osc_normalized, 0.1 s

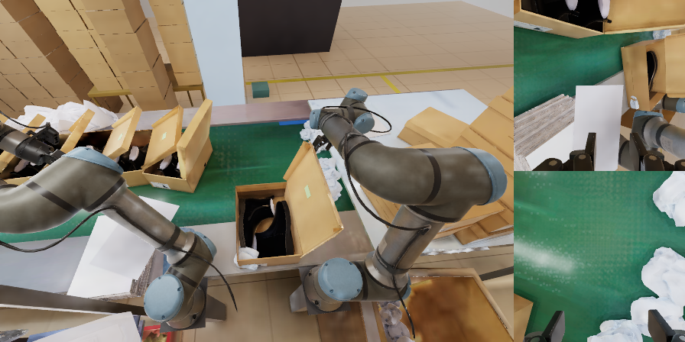R 574 -387 183, 1 25 -97, 32 -92 -23, 82. L 418 601 342, -20 -74 -65, -16 -63 76, 35. Camera -93 -16 912, 62 -4 -79, -9 -100 -2

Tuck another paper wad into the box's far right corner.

[-0.047, -0.147, -0.060, -0.001, -0.001, 0.010, -0.87, 0.000, 0.000, 0.000, 0.000, 0.000, 0.000, 0.21]
